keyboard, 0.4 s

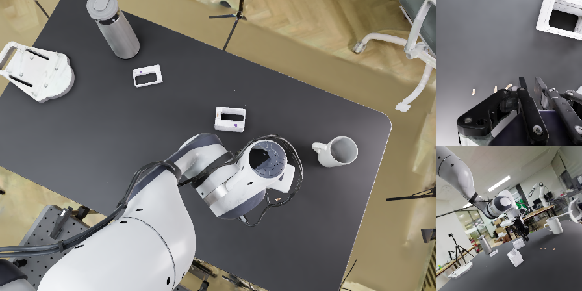R 86 852 86, -1 100 2, -44 -2 90, 19. Camera 964, 0 98 20, 100 0 0

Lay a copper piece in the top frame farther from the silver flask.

> d24 f19 s3 e16
